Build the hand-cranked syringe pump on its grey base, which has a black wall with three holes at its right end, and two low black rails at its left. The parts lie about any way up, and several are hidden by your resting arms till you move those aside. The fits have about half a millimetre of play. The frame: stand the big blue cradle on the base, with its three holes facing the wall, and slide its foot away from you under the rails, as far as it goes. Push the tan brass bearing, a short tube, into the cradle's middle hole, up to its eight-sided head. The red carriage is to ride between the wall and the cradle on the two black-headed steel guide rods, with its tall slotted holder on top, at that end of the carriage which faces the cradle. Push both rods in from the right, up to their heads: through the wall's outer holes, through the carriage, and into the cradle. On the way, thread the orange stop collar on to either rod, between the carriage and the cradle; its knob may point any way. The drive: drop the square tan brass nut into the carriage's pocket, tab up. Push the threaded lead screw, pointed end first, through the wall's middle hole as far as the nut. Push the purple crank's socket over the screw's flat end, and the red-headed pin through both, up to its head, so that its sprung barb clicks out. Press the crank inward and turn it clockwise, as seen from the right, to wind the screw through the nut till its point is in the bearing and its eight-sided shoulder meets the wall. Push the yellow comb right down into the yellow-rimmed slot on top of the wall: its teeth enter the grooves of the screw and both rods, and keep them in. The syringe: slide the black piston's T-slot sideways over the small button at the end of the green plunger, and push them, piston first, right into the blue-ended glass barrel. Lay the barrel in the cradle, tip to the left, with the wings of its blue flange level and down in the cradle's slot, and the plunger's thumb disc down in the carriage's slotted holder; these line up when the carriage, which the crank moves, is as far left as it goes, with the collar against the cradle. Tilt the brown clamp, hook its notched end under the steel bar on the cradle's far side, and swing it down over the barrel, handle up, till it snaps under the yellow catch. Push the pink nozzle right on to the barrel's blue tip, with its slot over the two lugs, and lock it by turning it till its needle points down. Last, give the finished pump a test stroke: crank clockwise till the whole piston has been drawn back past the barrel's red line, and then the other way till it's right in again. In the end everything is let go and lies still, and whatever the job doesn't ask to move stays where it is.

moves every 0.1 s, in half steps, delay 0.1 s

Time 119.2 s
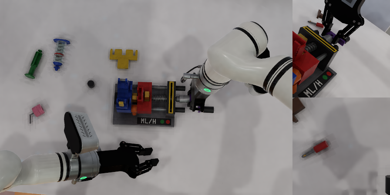C575 R530718304488599500494499400022e570615266 L507718270584553513540455420026e414648219

hold
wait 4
R500500500500500498514
R500500500500500498508
R500500500500500498505
hold
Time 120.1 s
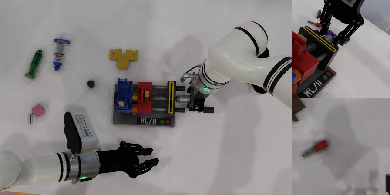C575 R530718304488599500494499400031e571614266 L507718270584553513540455420026e414648219

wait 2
R502480500
R502460500
R515454513506514503500
R526460520513528507500
R551476534521548510500
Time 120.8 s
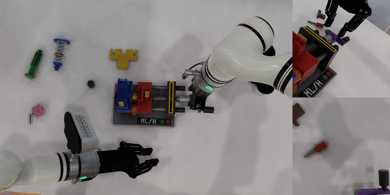C575 R532710305487599504484502401031e579611264 L507718270584553513540455420026e414648219

R562486543527564516500
R572492542528568522500
R568490543526566526500
R568490543525566532500
R566490541525564536500e569548410
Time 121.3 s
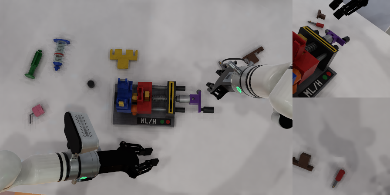C575 R546706316478590538428511432031e600613252 L507718270584553513540455420026e414648219

R563494531521554532500e551554412
R552496526517544531500
R523498512508524519500
R506502500502506506500
hold
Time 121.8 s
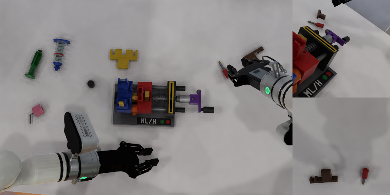C575 R556705321475580555409501458031e609621237 L507718270584553513540455420026e414648219

hold
hold
hold
hold
hold
